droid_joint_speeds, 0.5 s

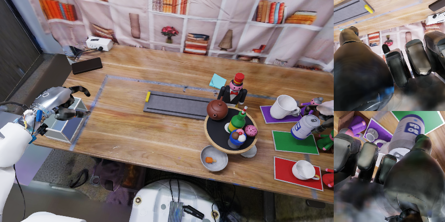R joints -51 -73 4 -78 -23 39 36, 526 -469 168, -6 31 -95, -99 -14 1, 58, tips 39 -134 242, 38 -206 242, 36 -145 142, 59 -145 137, 72 -151 118. L joints 93 24 -47 -130 22 -19 -31, 404 383 271, 38 -40 -83, 91 31 27, 57, tips -50 140 227, -49 209 224, -21 160 127, 2 159 126, 18 171 111. Camera 30 28 884, 54 9 -84, 16 -99 0

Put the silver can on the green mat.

[0.24, 0.15, -0.16, 0.48, -0.32, 0.26, -0.24, 0.85, 0.000, 0.000, 0.000, 0.000, 0.000, 0.000, 0.000, 0.000, 0.000, 0.000, 0.000, 0.000, 0.000, 0.000, 0.000, 0.00, 0.00, 0.00, 0.00, 0.00, 0.00, 0.00, 0.36, 0.000, 0.000, 0.000, 0.000, 0.000, 0.000, 0.000, 0.000, 0.000, 0.000, 0.000, 0.000, 0.000, 0.000, 0.000]
